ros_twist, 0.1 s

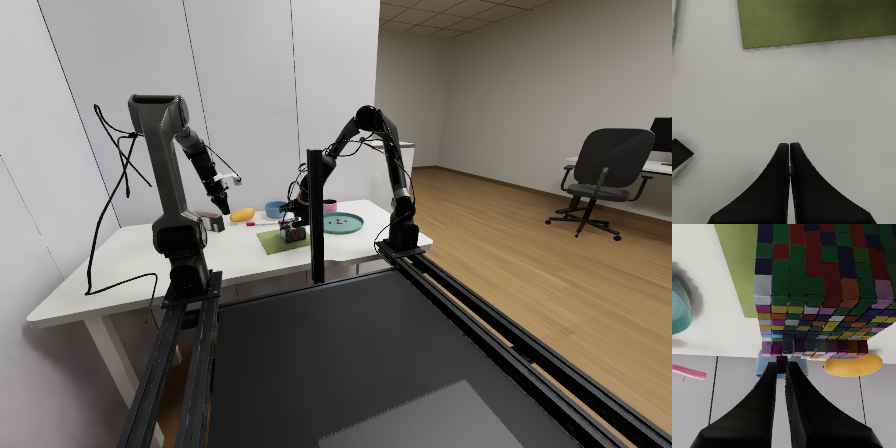R 289 -31 95, 72 9 -69, -12 99 0, 6. L 313 219 135, 0 -25 -97, -100 -6 2, 0. Camera -613 165 442, 85 -34 -39, -37 -93 0

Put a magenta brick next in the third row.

right_twist: {linear: {x: 0.010, y: 0.004, z: -0.011}, angular: {x: 0.00, y: 0.00, z: 0.00}}
right_gripper: {position: 0.002}
left_twist: {linear: {x: 0.000, y: 0.000, z: 0.000}, angular: {x: 0.00, y: 0.00, z: 0.00}}
left_gripper: {position: 0.000}
